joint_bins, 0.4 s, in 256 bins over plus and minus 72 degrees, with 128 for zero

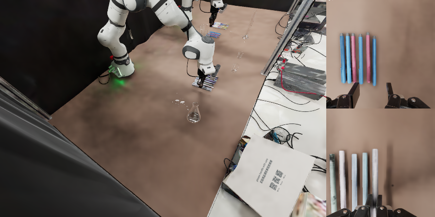R joints 17 36 -5 -107 5 144 4, 629 -395 46, 1 0 -100, 7 -100 0, 9. L joints -35 -1 7 -150 2 149 -30, 383 332 119, 0 0 -100, 2 -100 0, 44. Camera 886 -1148 840, -38 45 -81, 82 56 -8

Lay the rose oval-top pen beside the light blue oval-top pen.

128 128 128 128 128 128 128 0 128 128 128 128 128 128 128 128
